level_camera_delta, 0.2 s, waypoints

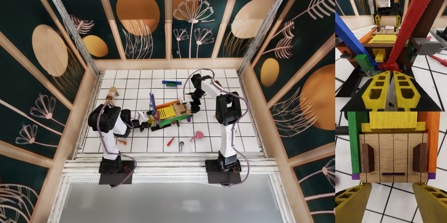R 131 886 557, -34 93 -10, -30 0 95, 79. L -110 913 462, 92 27 30, 31 -1 -95, 3. Camera 951, -1 86 51, 100 1 0

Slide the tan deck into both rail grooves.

R491508500499501501499 L500500500501500500499
